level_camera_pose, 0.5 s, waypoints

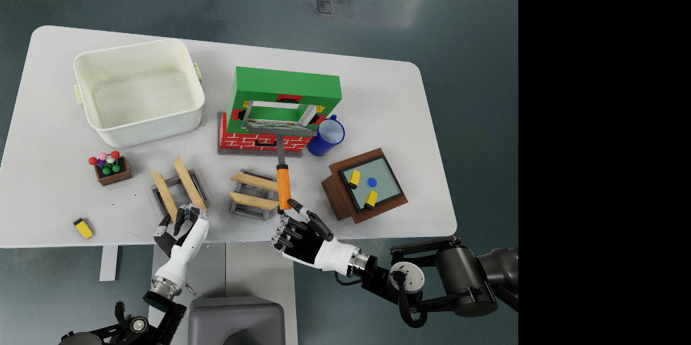R 168 568 135, -37 -18 91, -34 94 5, 18, tips -63 125 174, -72 166 192, -67 123 143, -86 121 132, -107 126 124. L -46 689 126, -43 60 67, 88 10 47, 19, tips 31 117 190, 33 173 200, 40 128 150, 61 130 141, 82 136 135. Camera 748, 19 93 31, 98 -20 0
R542642284463482591466594505018t500500500i500500500m500500500r500500500l500500500 L488672281457560567588510547019t500500500i500500500m500500500r500500500l500500500

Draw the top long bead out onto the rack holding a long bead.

R542642284463482591466594505000t499499500 L489675281459561567588509546000
